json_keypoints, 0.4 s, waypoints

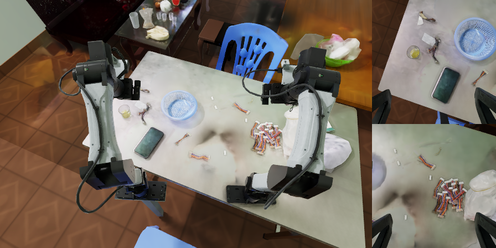R 273 -271 317, 48 0 -87, 0 -100 0, 98. L 269 276 319, 48 2 -88, 1 -100 -2, 98. Camera -186 34 884, 51 2 -86, 4 -100 0
{"right": {"points": [214.7, -271.6, 422.0, 272.8, -212.1, 317.3, 272.8, -330.3, 316.8]}, "left": {"points": [211.5, 274.1, 423.9, 269.7, 217.4, 317.6, 269.0, 335.5, 319.9]}}

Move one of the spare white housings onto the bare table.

{"right": {"points": [210.5, -246.5, 377.1, 257.5, -195.4, 267.0, 257.7, -296.3, 266.5]}}
